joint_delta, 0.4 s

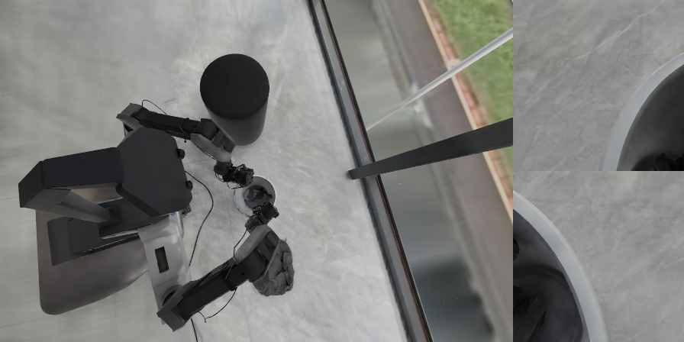R joints 25 133 -62 -17 -16 21, 335 -171 261, 18 0 -98, -2 -100 0, 78. L joints -42 145 -69 -38 35 -24, 344 42 258, 51 -2 -86, -2 -100 1, 60. Camera 331 -94 1205, 5 16 -99, 95 -31 0

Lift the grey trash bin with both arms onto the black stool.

R492543485472506493502 L509541477482493506501
